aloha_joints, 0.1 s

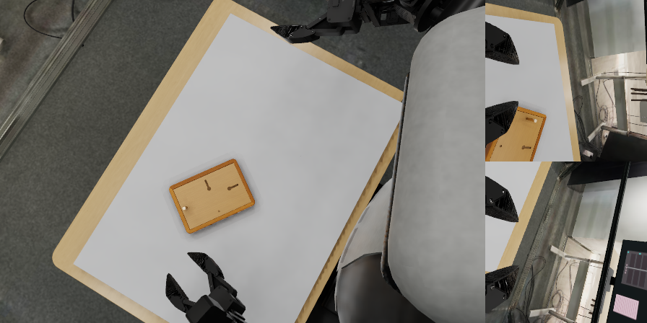R joints 37 -12 -22 -122 -2 15 34, 369 -329 257, 85 26 -47, 35 -93 13, 60. L joints 42 14 -6 -112 6 9 0, 290 188 127, 80 -19 -57, -23 -97 0, 51. Camera 203 89 1025, 10 -16 -98, -86 -50 0
[0.731, 0.238, -0.112, -1.954, 0.101, 0.160, -0.003, 0.56, 0.638, -0.202, -0.383, -2.137, -0.041, 0.260, 0.588, 0.65]

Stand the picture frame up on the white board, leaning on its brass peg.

[0.670, 0.257, -0.177, -1.893, 0.120, 0.147, 0.018, 0.54, 0.683, -0.241, -0.354, -2.065, -0.054, 0.119, 0.550, 0.65]
